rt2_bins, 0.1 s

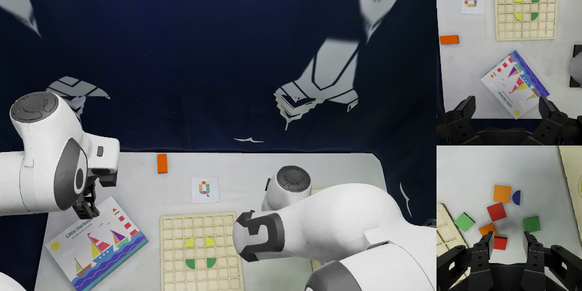R 283 -179 53, -5 3 -100, -34 -94 -1, 40. L 321 231 298, -3 -1 -100, -100 1 3, 85. Camera -9 -18 1103, 48 -3 -88, -6 -100 0

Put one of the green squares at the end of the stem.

0 126 121 126 127 129 142 136 128 128 128 128 128 128 0
